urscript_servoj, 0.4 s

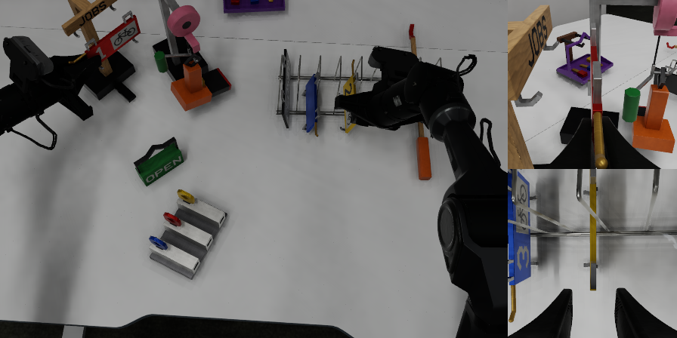R joints 4 126 -95 18 47 -6, 494 -216 88, 28 27 -92, 4 -96 -26, 28. L joints 15 119 -66 71 -59 -39, 510 248 192, 74 -63 -21, -65 -76 -2, 5. Camera 4 -54 954, 40 3 -92, 7 -100 0
servoj([0.0755, 2.1999, -1.6507, 0.3159, 0.8152, -0.1130]) # right
rq_move(182) # right
servoj([0.2532, 2.0825, -1.1525, 1.2313, -1.0265, -0.6780]) # left
rq_move(242) # left

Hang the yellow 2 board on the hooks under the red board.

servoj([0.0705, 2.2010, -1.6512, 0.3160, 0.8155, -0.1178]) # right
rq_move(184) # right
servoj([0.2799, 2.1335, -1.2210, 1.2625, -1.0257, -0.7231]) # left
rq_move(255) # left
